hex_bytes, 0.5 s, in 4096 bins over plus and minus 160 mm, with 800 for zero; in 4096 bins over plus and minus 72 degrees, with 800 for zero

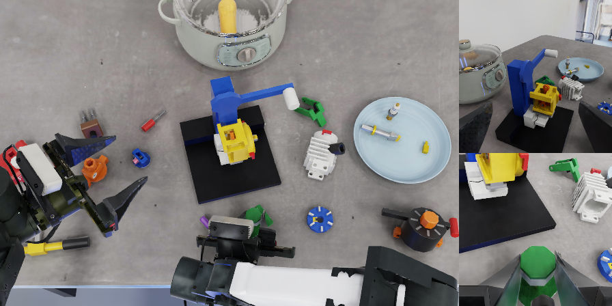R 44 816 238, 25 52 82, 97 -17 -18, 28. L -154 624 266, 77 20 61, 62 1 -78, 80. Camera 878, 0 91 41, 100 0 0

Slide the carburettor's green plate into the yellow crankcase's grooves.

90C6F47FF7F67A0418FFFA548285927CD76B7FB184
